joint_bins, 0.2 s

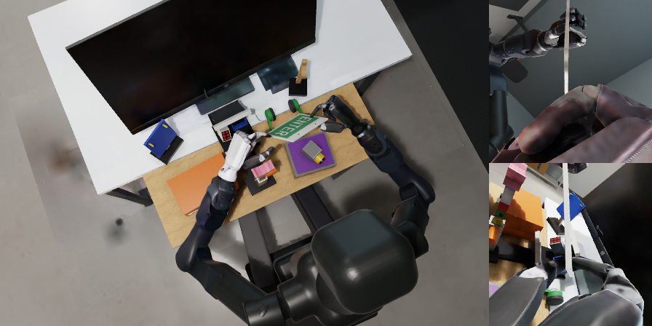R joints -15 -38 7 -18 5 -1 3, 431 -178 256, 35 91 -23, 80 -16 58, 4, tips 15 102 167, 16 125 181, 0 92 117, -19 97 120, -36 104 117. L joints -39 29 -30 -19 -12 5 2, 401 -21 336, -15 -99 0, 79 -12 59, 28, tips -3 94 163, -2 142 175, 10 97 113, 24 100 112, 41 104 109. Camera 177 167 1456, 18 -8 -98, -44 -90 0

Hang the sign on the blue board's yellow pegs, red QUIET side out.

128 129 128 127 127 129 127 0 128 128 128 128 128 128 128 128 128 128 128 128 128 128 128 124 128 124 129 134 133 128 90 128 128 128 128 128 128 128 128 128 128 128 128 128 128 128
